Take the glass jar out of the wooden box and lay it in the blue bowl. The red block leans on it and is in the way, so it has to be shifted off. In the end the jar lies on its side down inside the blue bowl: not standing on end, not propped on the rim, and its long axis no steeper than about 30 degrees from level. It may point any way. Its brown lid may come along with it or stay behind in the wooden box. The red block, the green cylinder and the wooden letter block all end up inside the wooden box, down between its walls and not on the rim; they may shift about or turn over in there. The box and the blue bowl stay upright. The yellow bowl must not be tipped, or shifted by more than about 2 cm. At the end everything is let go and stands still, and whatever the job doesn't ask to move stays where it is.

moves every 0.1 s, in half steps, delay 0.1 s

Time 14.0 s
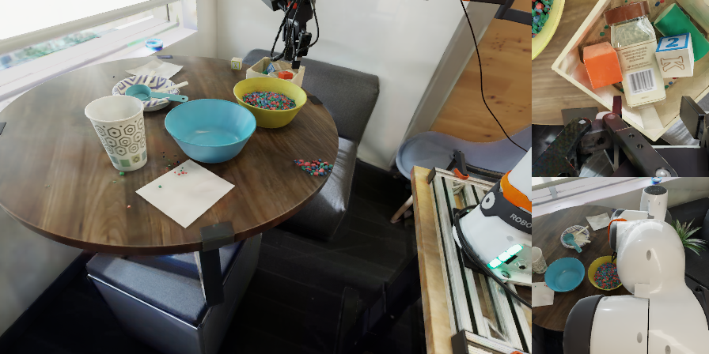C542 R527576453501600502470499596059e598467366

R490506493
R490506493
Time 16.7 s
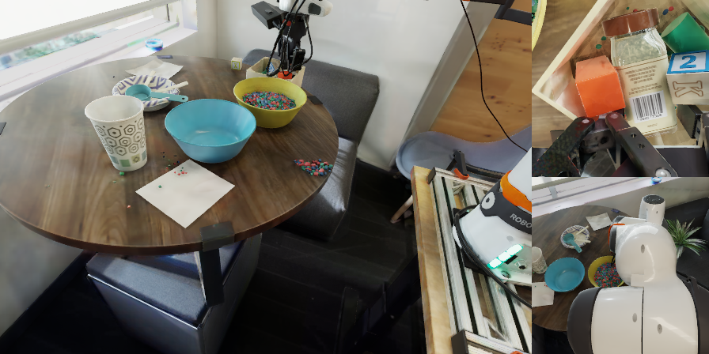C542 R525586453500600500469501595052e593470369

R504500497500500500460
R504500497500500500460
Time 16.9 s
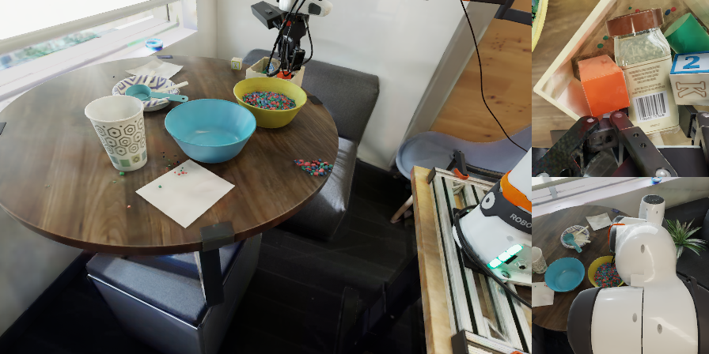C542 R525586453500600500469501595049e593470369

R504500497500500500460
R506488496
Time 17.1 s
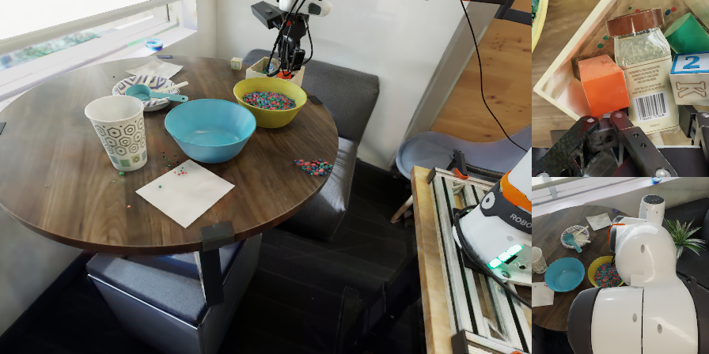C542 R525586453500600500469501595049e593470369

R507476495
R508456493
R509436491
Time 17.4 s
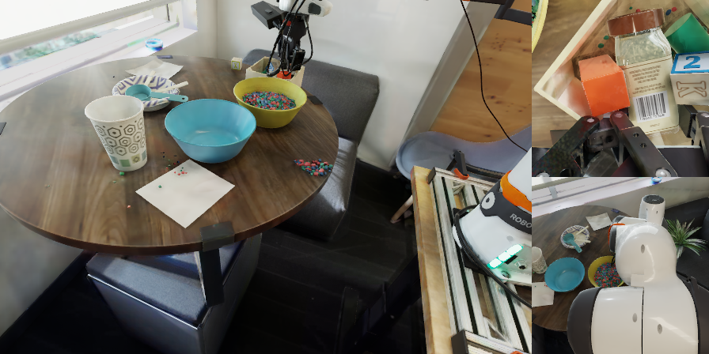C542 R525586453500600500469500595048e593470369

R511414492
R513396491
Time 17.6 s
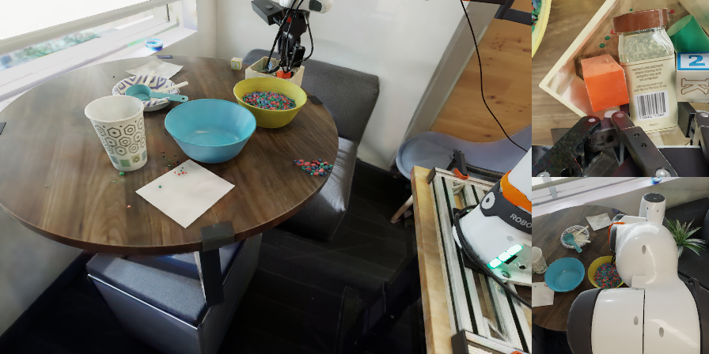C542 R524583454499600500468500595047e595469368

R513384491
R514380494
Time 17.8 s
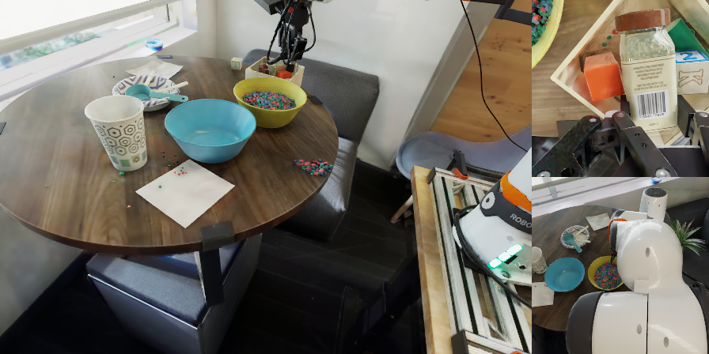C542 R524577453498600500468499595046e597468367

R515410496
R515442496501504494490
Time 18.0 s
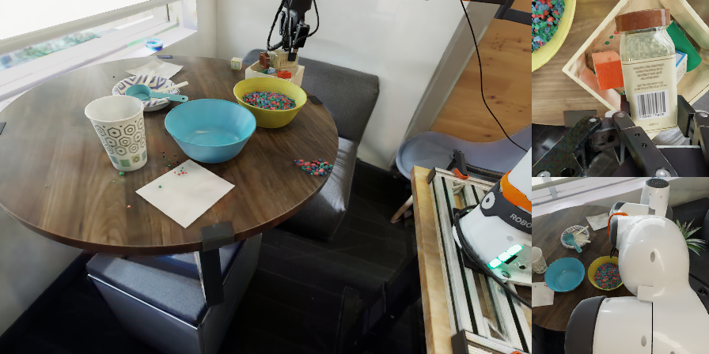C542 R524569453497600500467499594046e599466366

R517472497499504493490
R517486497499504493490
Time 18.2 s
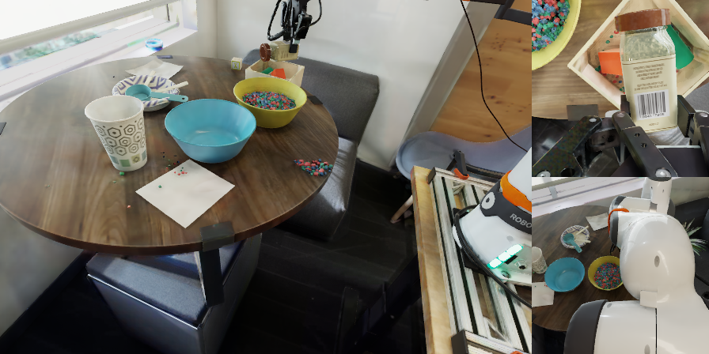C542 R524565453497600500467499594046e601465365

R515490496499504493490
R514490498499504493490
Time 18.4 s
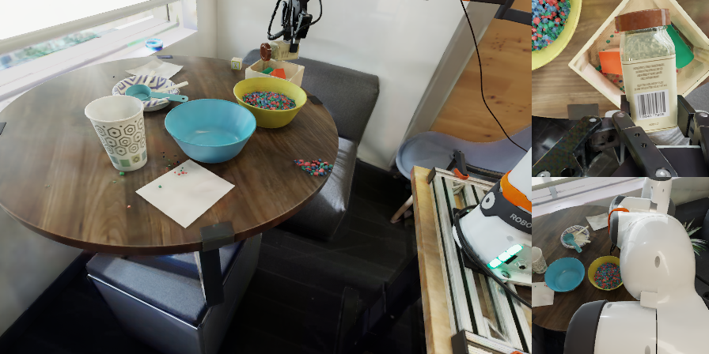C542 R524565453497600500467499594046e601465365

R512488499501504494490
R505488498
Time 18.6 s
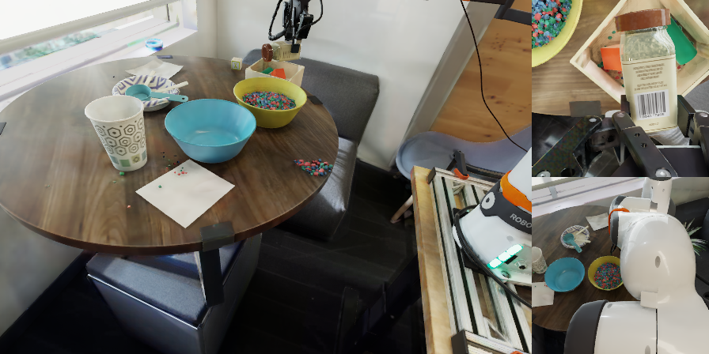C542 R525565453499600500468500595046e601465365

R501490498
R497494496
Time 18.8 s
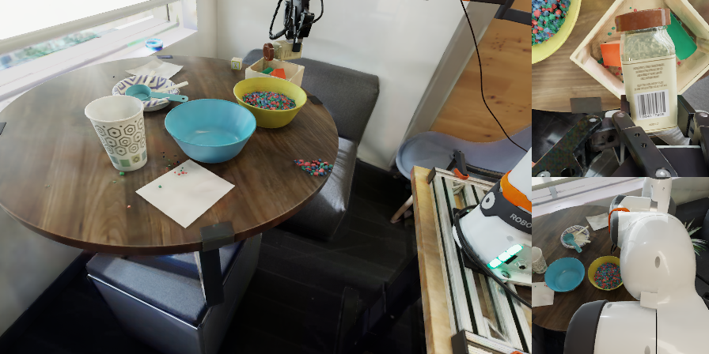C542 R526565453500600500469500595046e601465365

R499496497
hold
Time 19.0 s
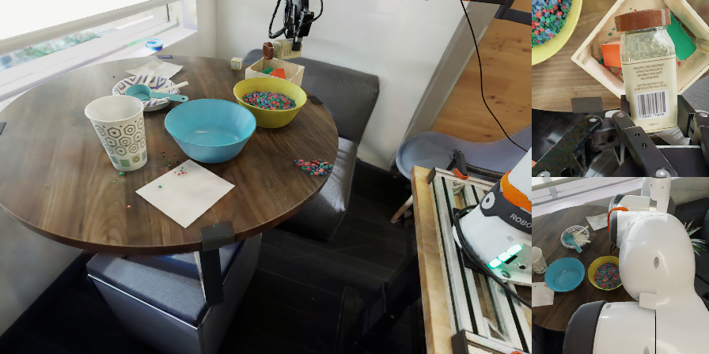C542 R526564453500600500469500595046e601465365

hold
hold
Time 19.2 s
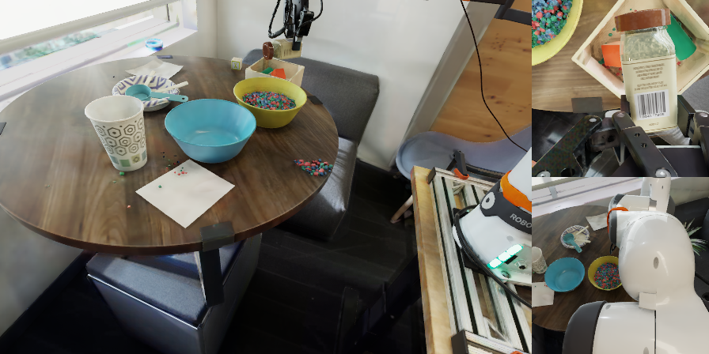C542 R526564453500600500469500595046e601465364

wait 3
R429506417498484499490e491498482
R301512219498452499490e475492437
R309512229498454499490e478492440
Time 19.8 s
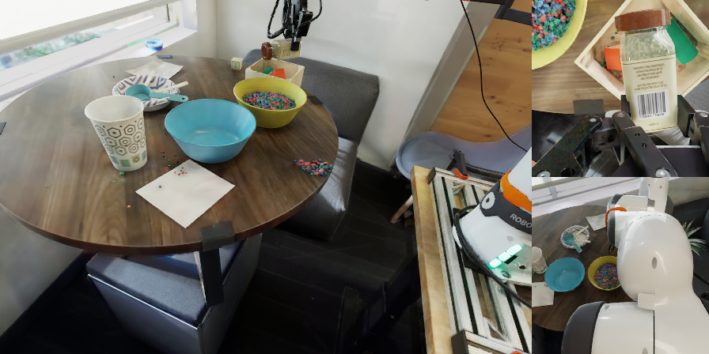C542 R521564448500600500465500594046e600465363

R364510289500468500490e485494453
R369510194500454500490e492488434
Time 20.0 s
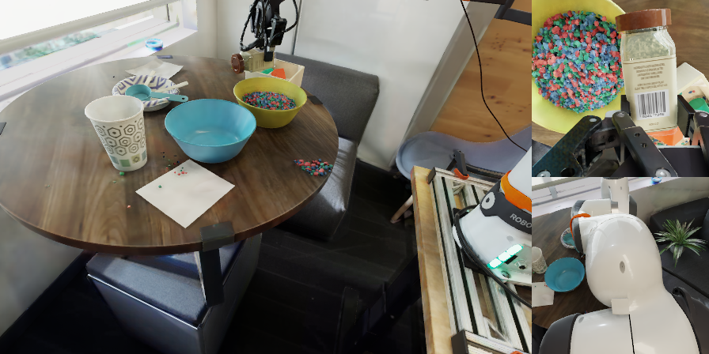C542 R502565423501600499453501588046e597464358

R425506288499466502490e504488455
R426504241501460503490e507486445
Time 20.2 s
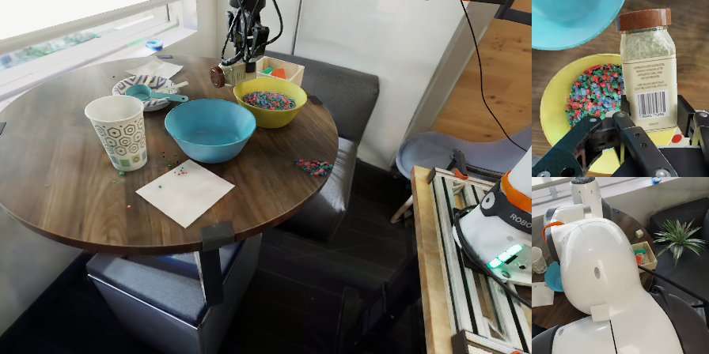C542 R493565404501600499444501583046e596464354

R460502331501474503490e510490465
R486504411500486504490
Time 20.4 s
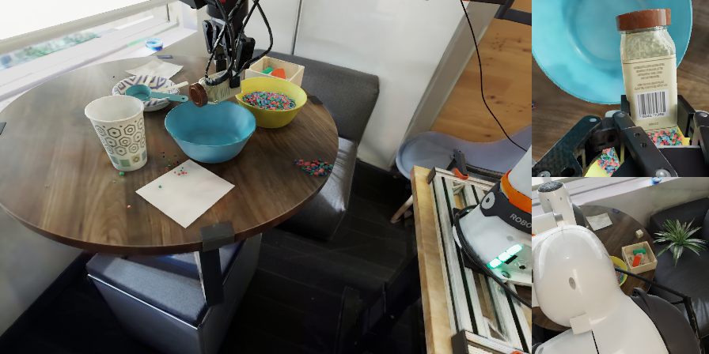C542 R487565384502600500436502577046e595464350

R502506481
R508506515
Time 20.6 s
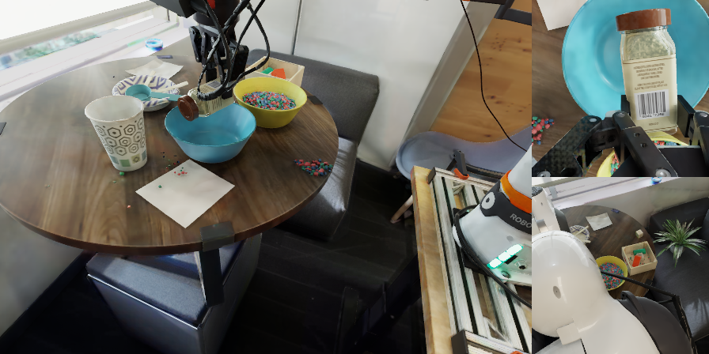C542 R485565376502600500433501574046e596463348

R506508516
R502508510
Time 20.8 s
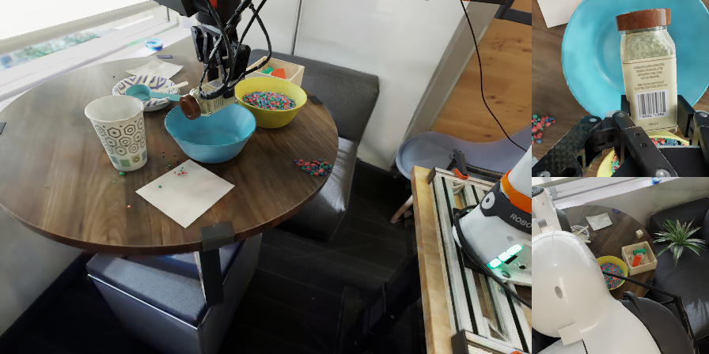C542 R486565377502600500433502575046e596463348

R498506504
R498504499
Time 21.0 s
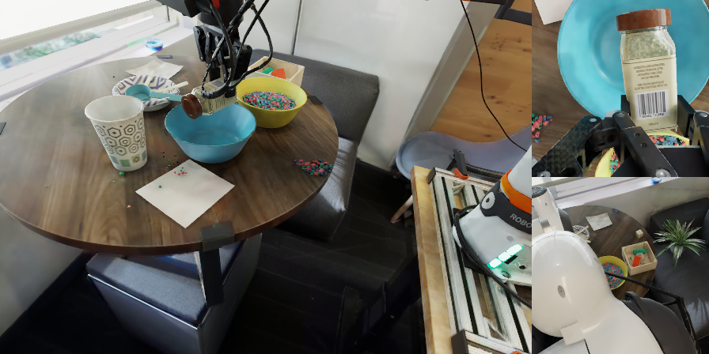C542 R487565378501600500434501575046e596463348

R498502495
R498500495
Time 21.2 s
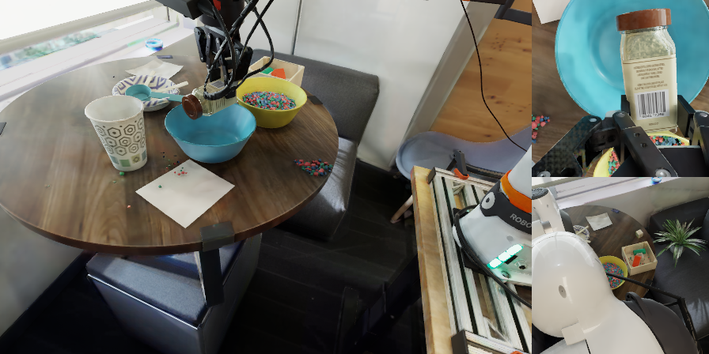C542 R487566378500600500433500574046e597463348

R497498496
hold
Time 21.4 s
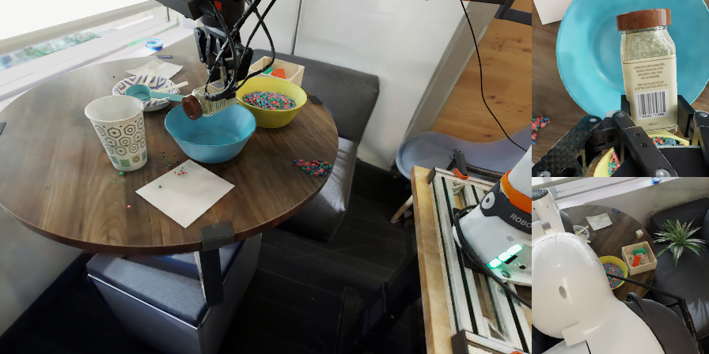C542 R487566378500600500433500574045e597462348

hold
hold
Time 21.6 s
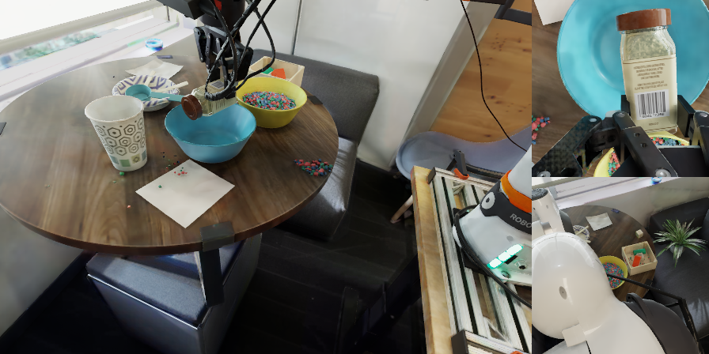C542 R487565378500600500433500574045e597462348

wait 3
R498524495
R499546493
R501574489
R501594489
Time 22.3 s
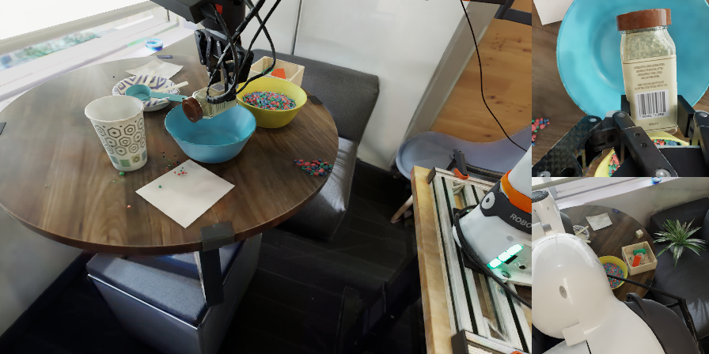C542 R487568377500600500433500574045e597463348

R499592493
R495582496
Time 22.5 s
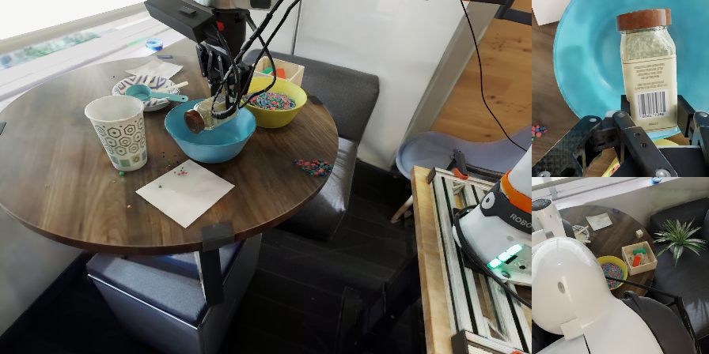C542 R487574377500600500432500574045e595463349

R495564497
R494550499
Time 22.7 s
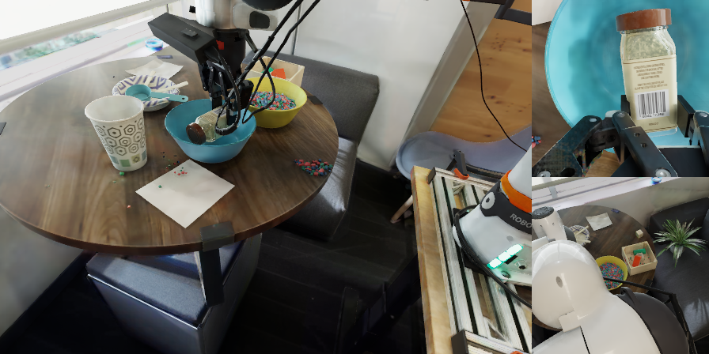C542 R488580376500600500432500573045e593465349

R494536499
R494528499
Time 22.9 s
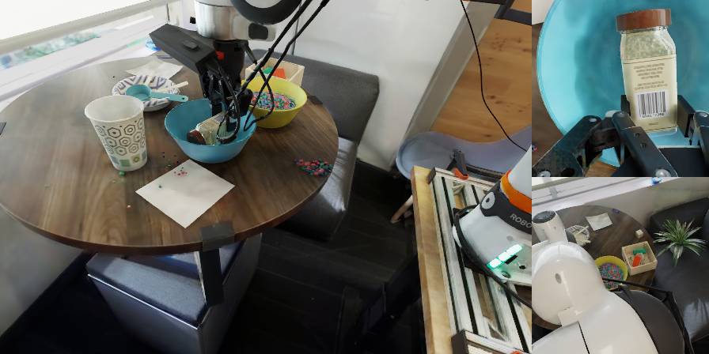C542 R487583376500600500432500573045e592465349

R494518499500502500519
R494514499500502500519
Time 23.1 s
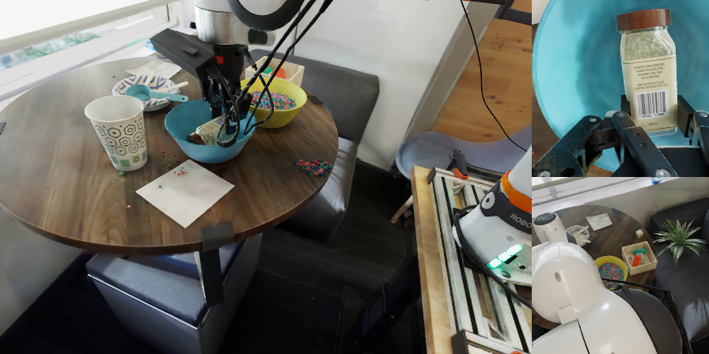C542 R487585376500600500432500574045e591466349

R496510500500502500519
R496510498500502500510
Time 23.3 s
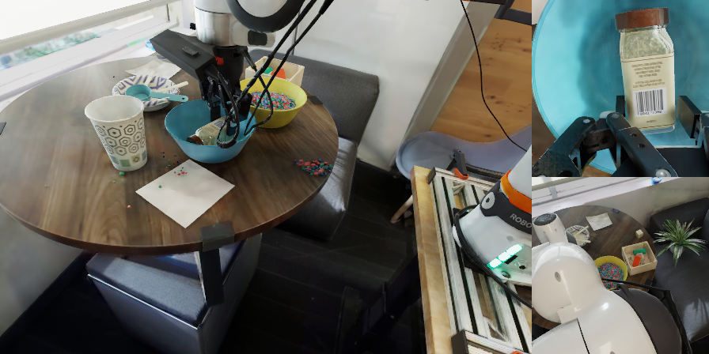C542 R487585376500600500432500573058e591466349

R496492498
R498472499
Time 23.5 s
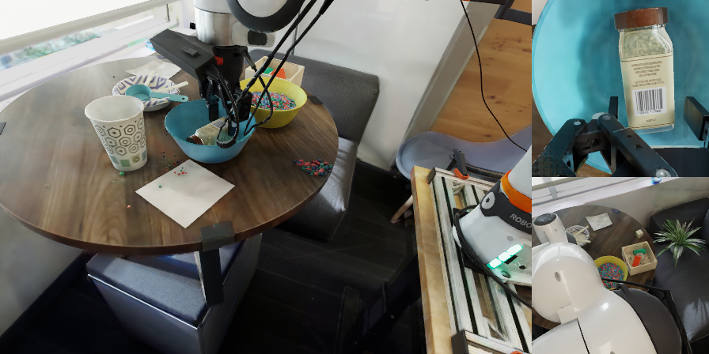C542 R487585376499600500432500573064e591466349

R498440499
R499412497
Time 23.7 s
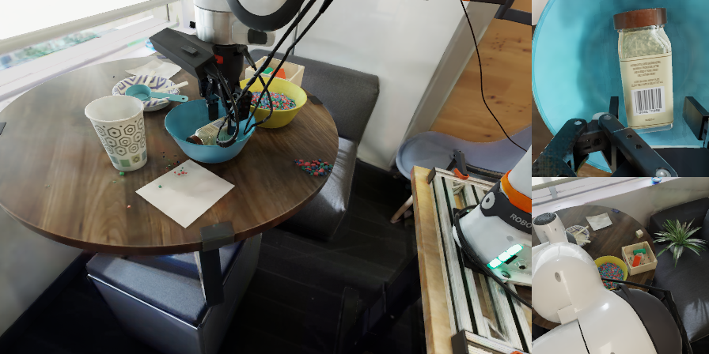C542 R487584376499600500432499573064e592466349

R504388497
R509374495499502493500
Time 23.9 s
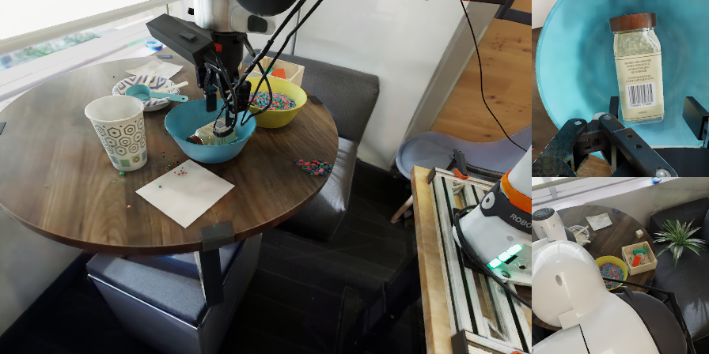C542 R486578377497600500432498574064e594464349

R509390495499502493500
R509412495499502493500
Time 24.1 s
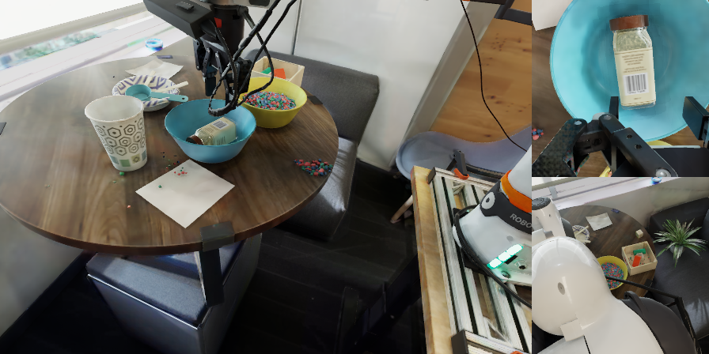C542 R486569377497600500432498574064e597463348

R509450495499502493500
R508480497499502493500
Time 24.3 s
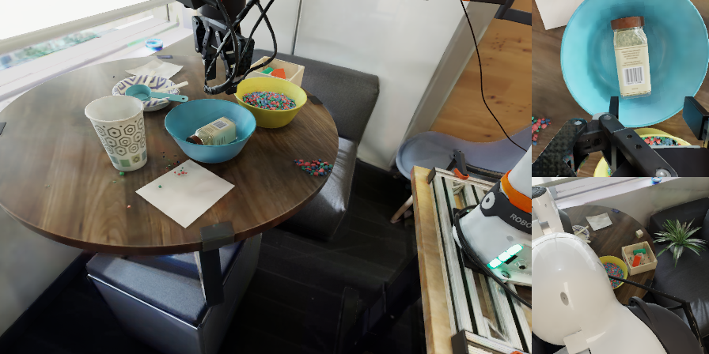C542 R486561377497600500432498574064e599461348

R506498496499502493500
R506502496499502493500
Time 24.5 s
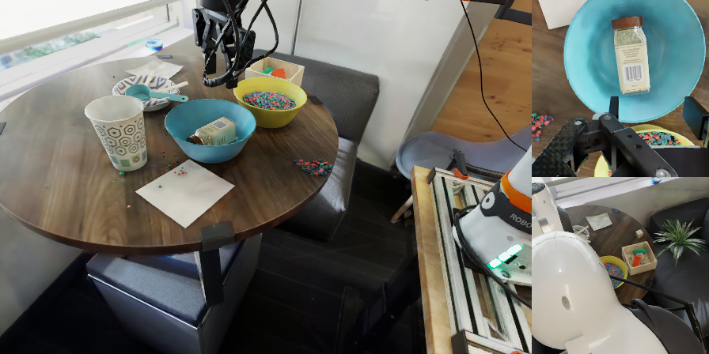C542 R486560377497600500432498574064e600461348

R506502496499502493500
R506502496499502493500
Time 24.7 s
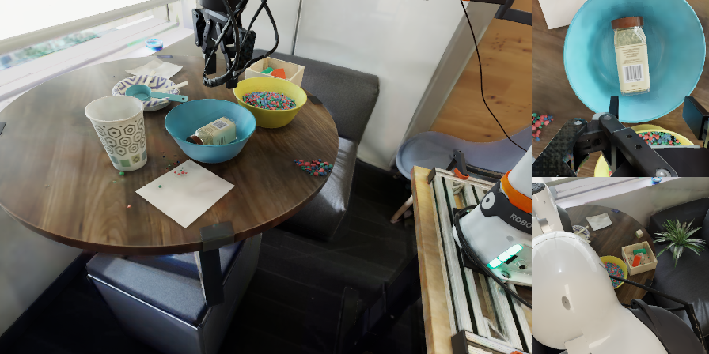C542 R486560376497600500432498574064e600461348

R503502499501502494500
R498500499
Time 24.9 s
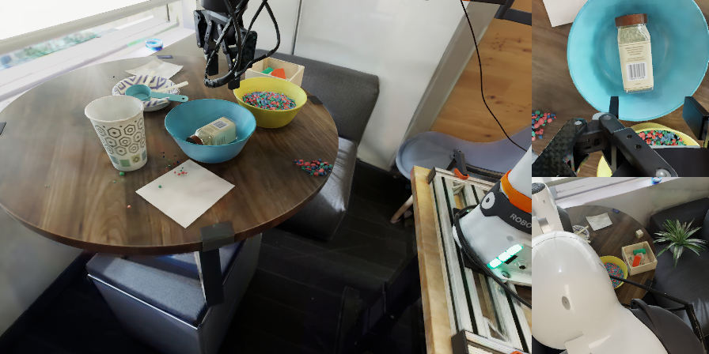C542 R487560376499600499432500574064e600461348

R496500500
R495502502
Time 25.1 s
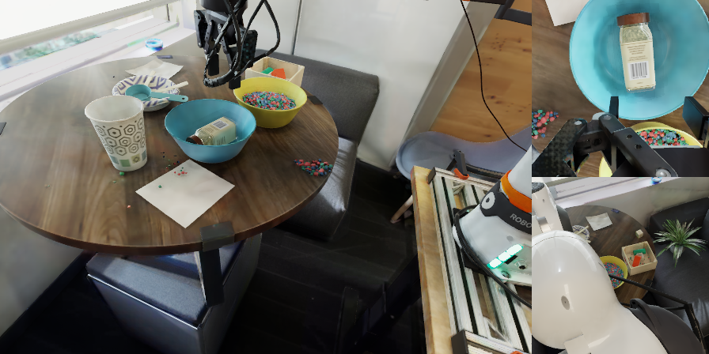C542 R487560376500600499433500574064e600461348

R496502503
R498502504
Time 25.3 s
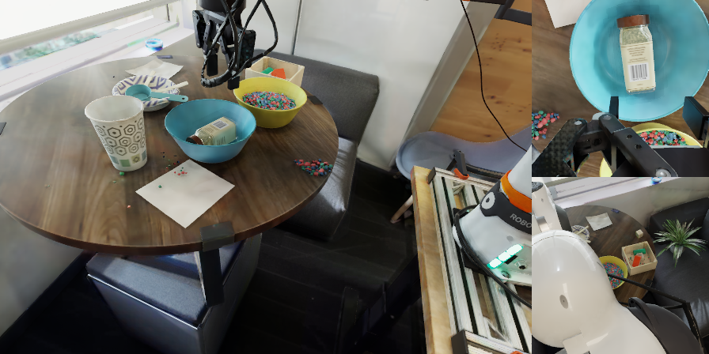C542 R487560376500600499433501574064e599461348

R500500504
R502500505
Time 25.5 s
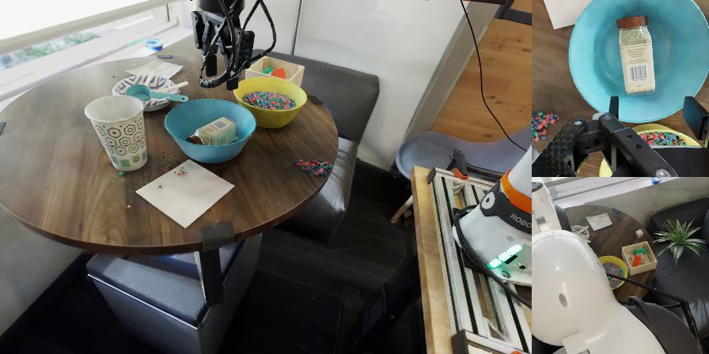C542 R486560376500600499433501574064e599462348

R502498505
R503498504
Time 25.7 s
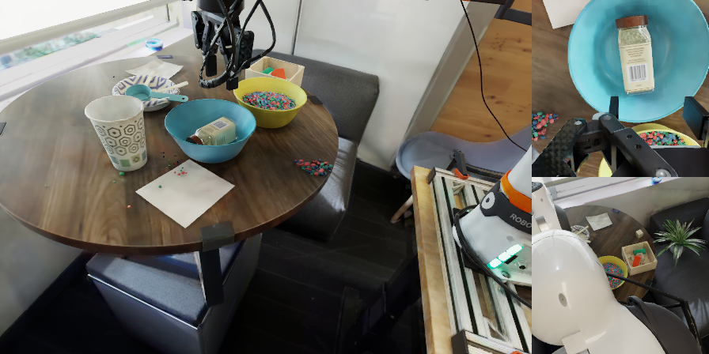C542 R486560376500600500433500574064e599462348

hold
hold
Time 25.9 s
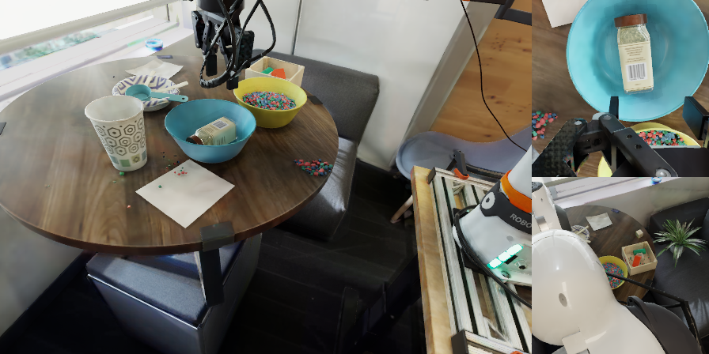C542 R486560376500600500433500574064e599462348

hold
hold
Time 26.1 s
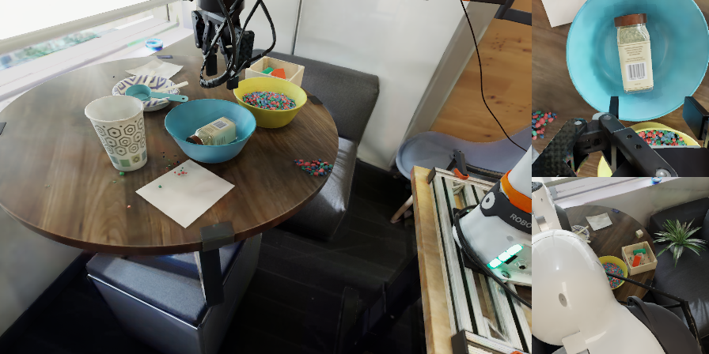C542 R486560376500600500433500574064e599462348

hold
hold
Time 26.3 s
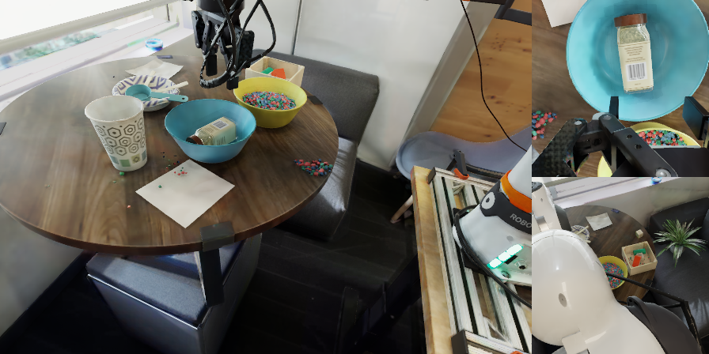C542 R486560376500600500433500574064e599462348

hold
hold
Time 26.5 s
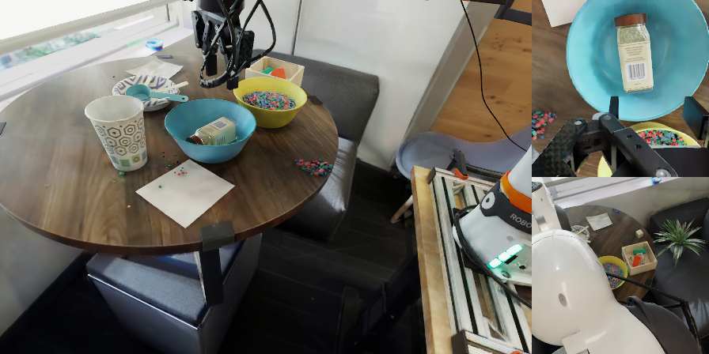C542 R486560376500600500433500574064e599462348

hold
hold
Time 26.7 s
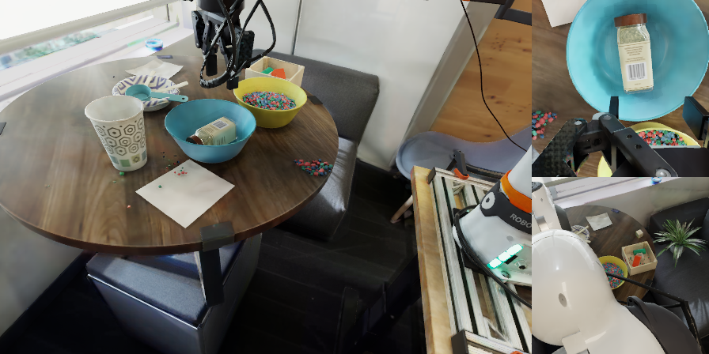C542 R486560376500600500433500574064e599462348

hold
hold
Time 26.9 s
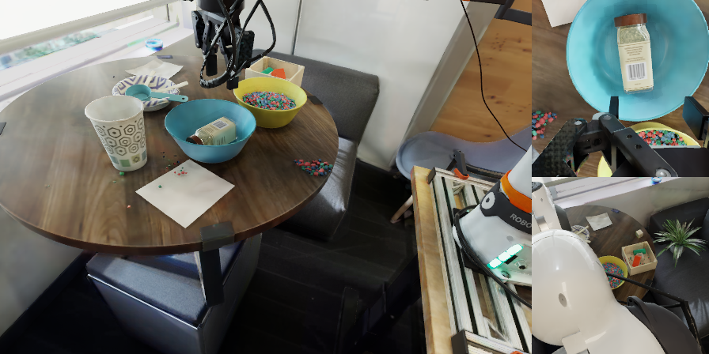C542 R486560376500600500433500574064e599462348

hold
hold
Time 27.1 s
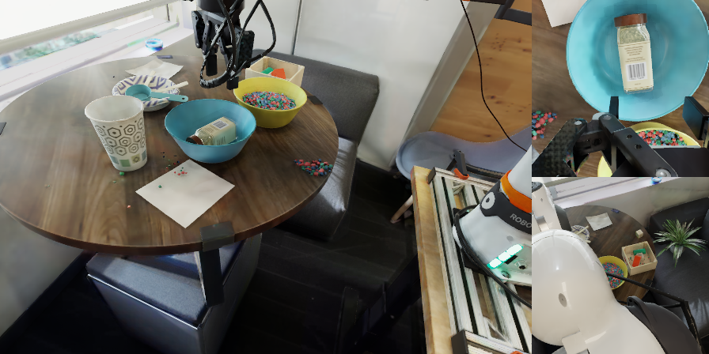C542 R486560376500600500433500574064e599462348

done
